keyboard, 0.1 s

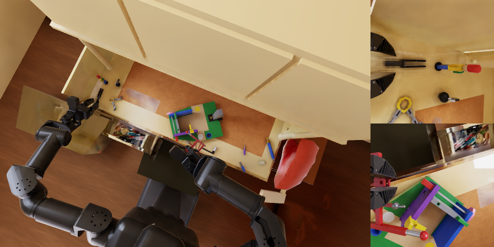R 9 988 -27, -18 92 35, 65 -16 74, 14. L -550 1100 262, 22 71 66, 95 1 -33, 27. Camera 1126, 0 99 12, 100 0 0

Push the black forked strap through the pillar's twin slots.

R> x14 L> d1 f1 w1
